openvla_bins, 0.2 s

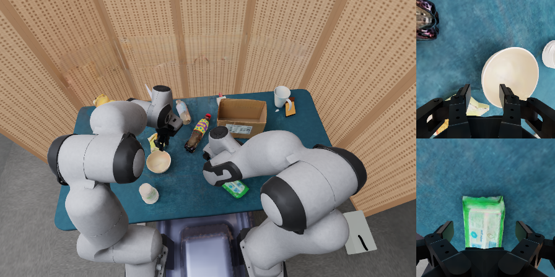R 85 168 1099, 14 58 80, 65 -67 37, 85. L -219 34 1156, -10 72 69, -40 60 -69, 40. Camera 1120, -2 -50 -86

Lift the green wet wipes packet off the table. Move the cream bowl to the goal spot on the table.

130 139 146 128 128 129 255 126 142 142 128 128 128 121
